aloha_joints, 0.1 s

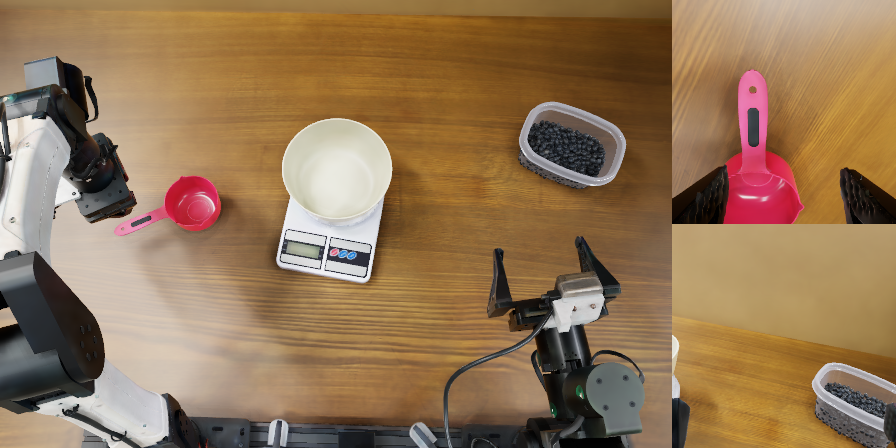R joints 7 2 2 -1 -1 -8, 243 -221 208, 99 13 -1, 13 -98 14, 91. L joints 17 106 84 -66 -4 -102, 340 358 122, 4 6 -100, 88 47 6, 54. Camera 53 28 862, 32 1 -95, 2 -100 0
[0.289, 1.850, 1.473, -1.151, -0.065, -1.784, 0.59, 0.120, 0.031, 0.031, -0.019, -0.016, -0.131, 0.99]

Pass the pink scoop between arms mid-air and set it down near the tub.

[0.343, 1.827, 1.218, -0.904, 0.041, -1.712, 0.53, 0.120, 0.031, 0.031, -0.019, -0.016, -0.131, 0.99]
